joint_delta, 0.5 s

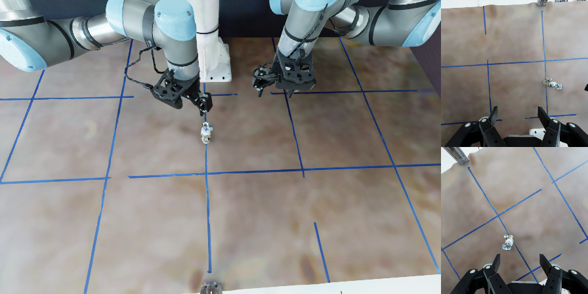R joints 36 -39 101 -114 113 95, 446 -48 239, 0 0 -100, -53 -85 0, 88. L joints -47 -127 -119 -60 -121 -50, 451 214 301, 0 0 -100, -9 -100 0, 88. Camera 846 3 805, -41 6 -91, 6 100 4

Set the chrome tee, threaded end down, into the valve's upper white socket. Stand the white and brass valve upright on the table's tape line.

done
